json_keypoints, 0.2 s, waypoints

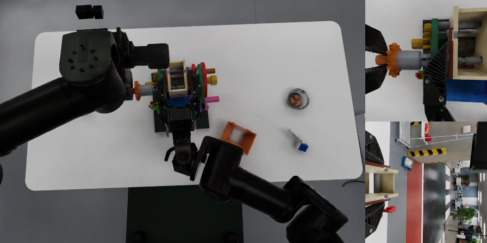R 528 8 212, 96 5 -26, 5 -100 0, 64. L 496 148 183, -7 1 -100, -100 -5 7, 19. Camera 284 -8 867, 17 1 -99, -3 -100 -1
{"right": {"points": [412.3, 2.0, 242.6, 525.8, 50.2, 211.5, 530.4, -33.7, 211.8]}, "left": {"points": [504.1, 146.8, 302.3, 476.3, 146.9, 183.9, 515.4, 148.9, 181.3]}}

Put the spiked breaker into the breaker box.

{"right": {"points": [412.4, 2.3, 242.6, 526.2, 44.1, 211.6, 530.1, -27.1, 211.8]}, "left": {"points": [504.7, 144.6, 302.2, 483.5, 144.8, 183.4, 508.8, 146.1, 181.7]}}
